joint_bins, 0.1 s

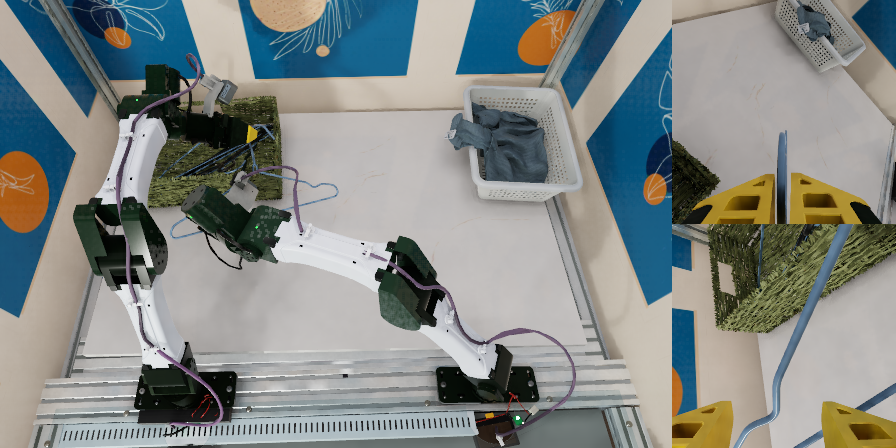R joints 67 134 127 -31 23 83, 311 252 206, 64 52 -57, -16 -64 -75, 42. L joints 1 116 113 -60 59 20, 459 169 271, 25 -85 -46, -67 -50 55, 4. Camera -167 -5 971, 50 0 -87, -2 -100 -1

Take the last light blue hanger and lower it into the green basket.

130 123 123 128 129 129 115 128 124 131 129 127 128 0
